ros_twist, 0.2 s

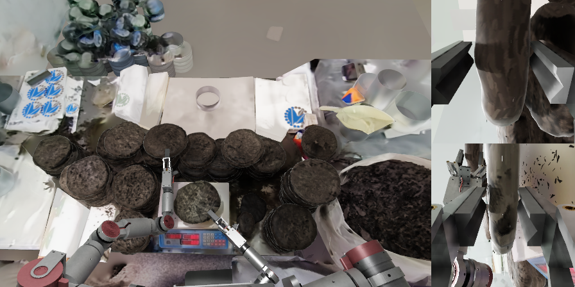R 320 1 255, 74 63 -21, -16 -14 -98, 28. L 622 202 276, 99 5 -16, -16 -1 -99, 50. Camera 13 -15 1502, 47 -1 -88, -5 -100 -1

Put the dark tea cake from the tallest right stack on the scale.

right_twist: {linear: {x: 0.000, y: 0.000, z: 0.000}, angular: {x: 0.00, y: 0.00, z: 0.00}}
right_gripper: {position: 0.000}
left_twist: {linear: {x: -0.003, y: -0.001, z: -0.011}, angular: {x: 0.00, y: 0.00, z: 0.00}}
left_gripper: {position: 0.010}
